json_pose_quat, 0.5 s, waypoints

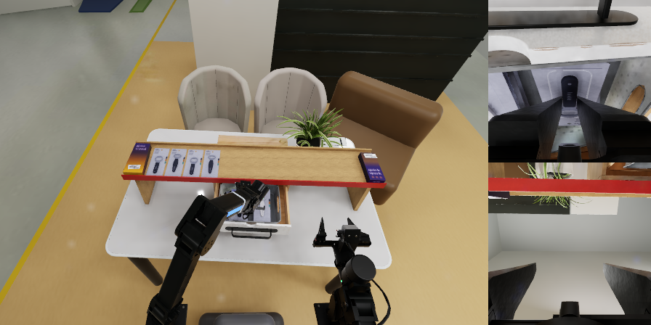R 245 -271 351, 100 -3 -3, 3 100 -2, 84. L 396 35 166, 41 15 -90, 3 98 17, 17. Camera -116 57 1095, 63 -4 -77, -2 -100 3
{"right": {"position": [0.245, -0.271, 0.351], "rotation": [0.696, 0.004, 0.718, -0.015], "gripper": 0.084}, "left": {"position": [0.396, 0.035, 0.166], "rotation": [0.206, 0.031, 0.975, 0.081], "gripper": 0.017}}

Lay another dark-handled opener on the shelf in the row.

{"right": {"position": [0.245, -0.272, 0.351]}, "left": {"position": [0.356, 0.048, 0.271], "rotation": [0.240, 0.022, 0.970, -0.002], "gripper": 0.000}}
